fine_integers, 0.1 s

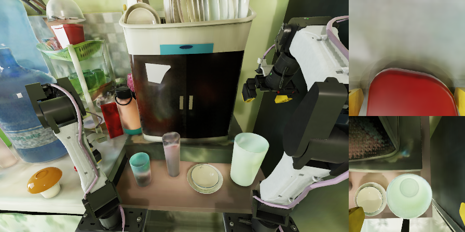R 272 -270 386, 45 2 -89, 2 -100 -1, 94. L 261 430 103, 19 -17 -97, -64 -77 1, 92. Camera -247 -6 633, 85 8 -52, 7 -100 -4
27192,-26984,38595,-30380,-309,-7261,9435,26124,42976,10333,28437,-10341,3671,9183

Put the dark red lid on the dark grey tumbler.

27189,-26976,38603,-30378,-317,-7263,9440,26120,42971,10316,28441,-10339,3664,7929
